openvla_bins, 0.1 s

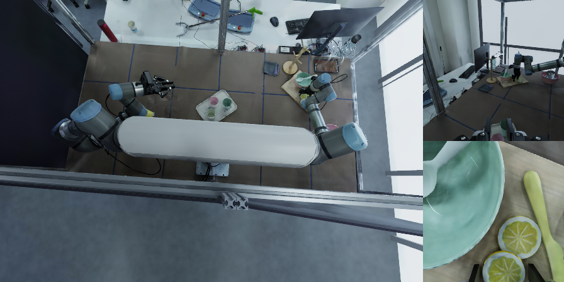R 796 -384 1657, -1 18 98, 91 42 -7, 69. L -226 -321 1101, 82 -27 50, 40 90 -17, 24. Camera 1581, 1 -18 -98

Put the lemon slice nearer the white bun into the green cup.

128 128 128 128 128 128 84 128 128 128 128 128 128 70
